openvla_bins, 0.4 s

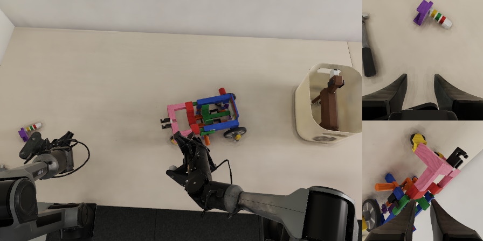R 38 56 786, -5 -49 87, -67 -63 -39, 19. L -421 105 853, -52 3 85, 46 -83 31, 37. Camera 878, 0 -37 -93

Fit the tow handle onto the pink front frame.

128 128 128 128 128 127 49 105 157 117 131 99 92 98
